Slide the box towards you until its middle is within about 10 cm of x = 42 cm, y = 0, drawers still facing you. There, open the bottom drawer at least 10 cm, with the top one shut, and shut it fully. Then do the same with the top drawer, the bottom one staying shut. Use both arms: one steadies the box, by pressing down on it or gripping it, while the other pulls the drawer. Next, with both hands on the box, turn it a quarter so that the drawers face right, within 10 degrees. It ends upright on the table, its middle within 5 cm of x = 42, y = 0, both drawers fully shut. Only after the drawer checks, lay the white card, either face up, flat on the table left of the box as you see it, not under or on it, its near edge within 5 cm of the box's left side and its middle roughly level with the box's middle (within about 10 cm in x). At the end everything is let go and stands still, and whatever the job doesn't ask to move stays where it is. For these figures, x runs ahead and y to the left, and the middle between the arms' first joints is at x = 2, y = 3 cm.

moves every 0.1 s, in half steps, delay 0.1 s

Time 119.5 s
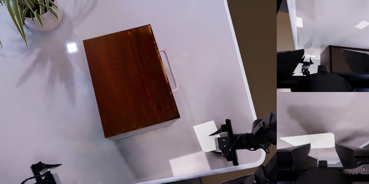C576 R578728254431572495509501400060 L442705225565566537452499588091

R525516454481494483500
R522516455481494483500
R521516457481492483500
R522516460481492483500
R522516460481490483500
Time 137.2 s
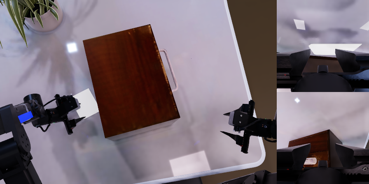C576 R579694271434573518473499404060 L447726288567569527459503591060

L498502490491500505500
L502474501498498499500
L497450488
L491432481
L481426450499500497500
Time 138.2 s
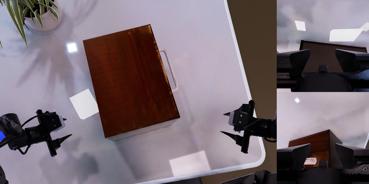C576 R579694271434573518473499404060 L440702266565571528459502591060

L480436397501508503500
L484442408499508502500
L493458433500508500500
L497468453498506499500
L502482475497506497500
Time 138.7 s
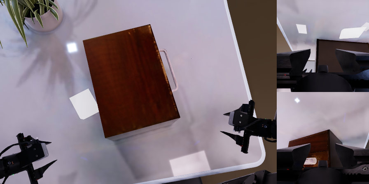C576 R579694271434573518473499404060 L434690246562573528461498592060

L505490489
L506494496
L506496496
L503496497
L503496497
L506496496
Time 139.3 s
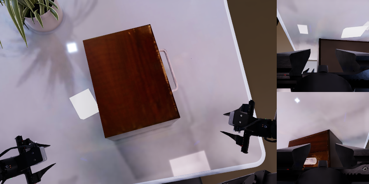C576 R579694271434573518473499404060 L434688244563573527463498593060

L506496496
L506496496
L506496496
L506496496
L506496496
L503498497
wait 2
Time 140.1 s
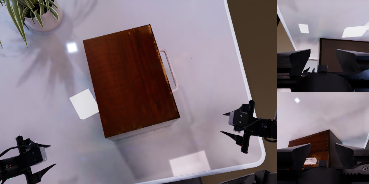C576 R579694271434573518473499404060 L434688243564572525463500593060

hold
hold
hold
hold
hold
hold
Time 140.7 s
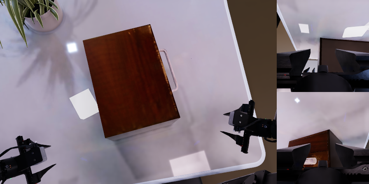C576 R579694271434573518473499404060 L434688243564572525464500593060

hold
hold
hold
hold
hold
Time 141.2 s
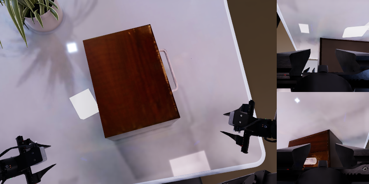C576 R579694271434573518473499404060 L434688243564572525464500593060

hold
hold
hold
hold
hold
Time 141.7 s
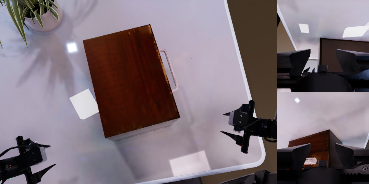C576 R579694271434573518473499404060 L434688243564572525464500593060

done
